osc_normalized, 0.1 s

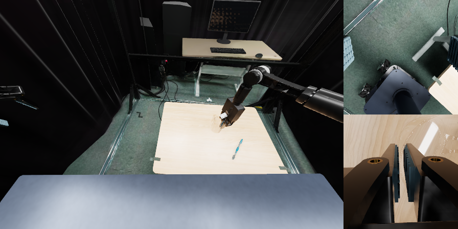R 523 -324 127, 0 0 -100, 96 27 0, 5. L 355 491 447, 30 -1 -95, 62 -76 21, 84. Base. Camera 108 1 746, 64 0 -77, -1 -100 0

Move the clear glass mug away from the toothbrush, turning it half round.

[0.032, 0.086, -0.003, -0.001, 0.000, 0.171, 1.00, 0.000, 0.000, 0.000, 0.000, 0.000, 0.000, -1.00, 0.000, 0.000, 0.000]
